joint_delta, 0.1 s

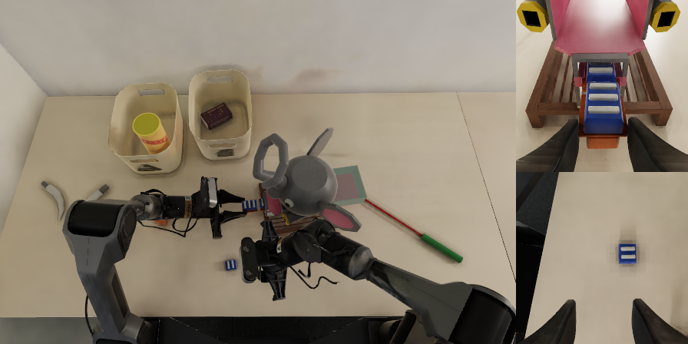R joints 55 87 -56 30 43 -65, 145 20 144, -7 47 -88, 99 15 0, 37. L joints -8 121 -47 86 -65 -21, 310 66 73, 13 -92 -38, -99 -15 1, 33. Camera 21 8 915, 42 1 -91, 0 -100 -1

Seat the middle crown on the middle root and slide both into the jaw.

R500500500500500500501 L496505497493496502490
